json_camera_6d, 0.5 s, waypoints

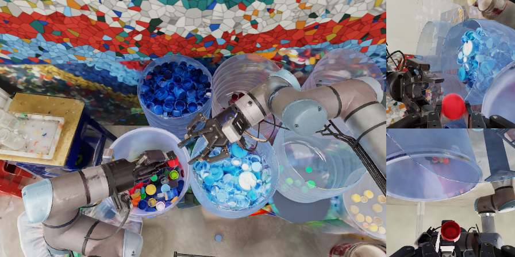R -16 65 659, -81 57 12, 50 79 -36, 49. L -65 82 663, 79 -21 58, -39 56 73, 34. Camera 1005, 0 -38 -92
{"right": {"position": [-0.016, 0.065, 0.659], "rotation": [0.300, 0.227, 0.927, 0.504, 0.787, -0.356], "gripper": 0.049}, "left": {"position": [-0.065, 0.082, 0.663], "rotation": [0.479, 0.800, -0.362, -0.390, 0.563, 0.729], "gripper": 0.034}}

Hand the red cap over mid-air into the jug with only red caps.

{"right": {"position": [-0.056, 0.087, 0.668], "rotation": [0.262, 0.219, 0.940, 0.519, 0.789, -0.329], "gripper": 0.050}, "left": {"position": [-0.065, 0.082, 0.663], "rotation": [0.478, 0.800, -0.362, -0.390, 0.563, 0.729], "gripper": 0.000}}
